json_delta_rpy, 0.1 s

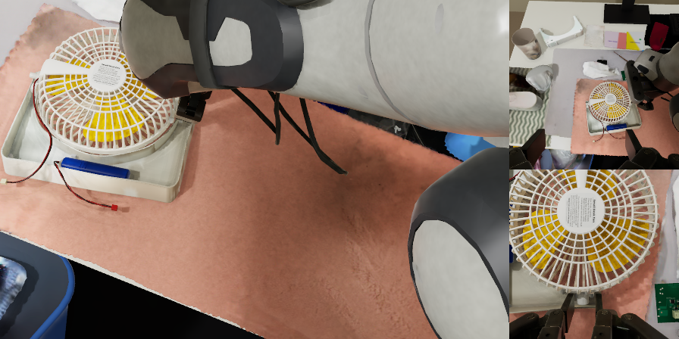R 494 207 33, -3 21 -98, 99 12 0, 27. L 348 363 398, 50 0 -87, 1 -100 0, 88. Camera -3 2 860, 47 11 -88, 31 -95 4

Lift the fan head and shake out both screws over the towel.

{"right": {"position": {"x": 0.7, "y": 0.8, "z": -0.4}, "grip": 0.27}}
